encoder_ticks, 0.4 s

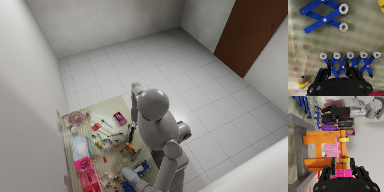R joints -10 58 -68 -87 -63 1 -58, 192 -131 140, 58 82 -4, 9 -2 100, 32. L joints -70 36 119 -92 28 -12 -53, 319 168 52, -4 -1 -100, -19 98 0, 28. Camera 327 463 1615, -26 -56 -79, -90 43 0
1929,2710,1273,1055,1327,2060,1386,32,1249,2460,3398,1005,2361,1914,1446,28

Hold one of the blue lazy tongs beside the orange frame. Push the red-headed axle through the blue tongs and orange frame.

1879,2785,1269,1031,1479,1956,1404,34,1249,2460,3398,1005,2361,1914,1446,28
